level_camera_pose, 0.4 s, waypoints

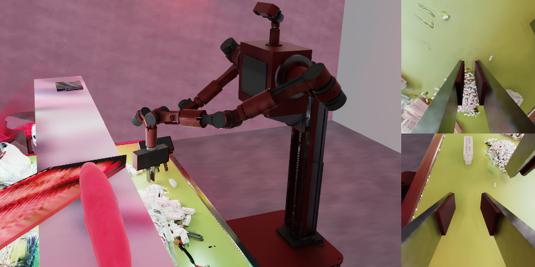R -178 848 1844, 30 77 -57, -89 1 -46, 35. L -221 850 1750, -6 99 9, 79 0 61, 13. Camera 878, 0 34 94, 100 0 0
R455712711530577443411501454035 L445713687494599509579500561013

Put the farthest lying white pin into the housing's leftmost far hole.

R455712711530577443411501454036 L445716687494599509579500561014
